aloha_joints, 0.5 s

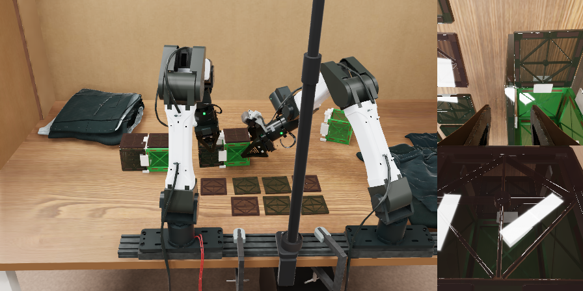R joints 26 132 82 -10 -52 -53, 387 80 42, -5 84 -54, 100 7 1, 78. L joints -8 107 76 -57 10 -100, 339 178 82, 1 -18 -98, 100 4 0, 33. Camera -862 171 862, 84 -1 -54, -1 -100 0
[-0.138, 1.869, 1.328, -1.001, 0.174, -1.741, 0.36, 0.462, 2.297, 1.439, -0.177, -0.905, -0.934, 0.85]

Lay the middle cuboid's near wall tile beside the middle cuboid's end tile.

[-0.144, 1.869, 1.315, -0.986, 0.173, -1.773, 0.38, 0.462, 2.297, 1.439, -0.177, -0.905, -0.934, 0.74]
